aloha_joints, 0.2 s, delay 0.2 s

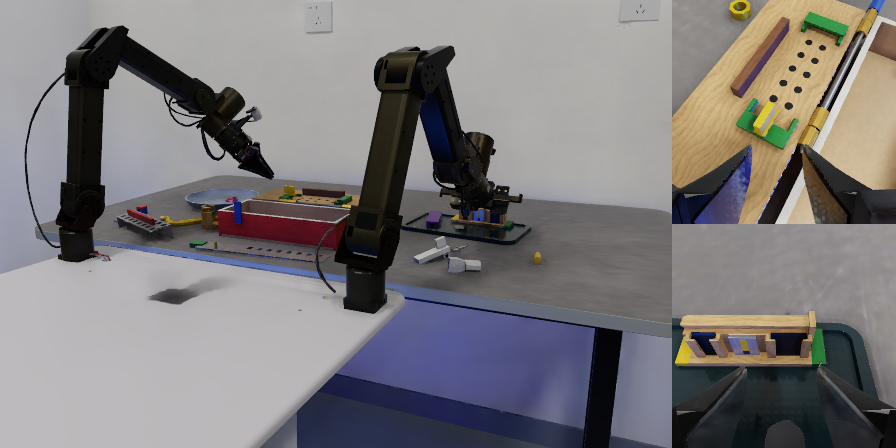R joints -12 110 54 27 -6 -3, 499 -394 58, 85 -8 -51, -10 -99 -1, 45. L joints -17 98 69 -24 29 35, 391 99 122, 34 -61 -71, -87 -49 0, 33. Camera -817 -631 371, 88 40 -26, 41 -91 -1
[-0.289, 1.717, 1.205, -0.413, 0.502, 0.603, 0.39, -0.202, 1.911, 0.940, 0.473, -0.111, -0.045, 0.53]

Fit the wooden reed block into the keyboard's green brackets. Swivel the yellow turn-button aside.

[-0.246, 1.845, 1.420, -0.645, 0.597, 0.842, 0.39, -0.205, 1.972, 0.950, 0.569, -0.094, -0.046, 0.54]
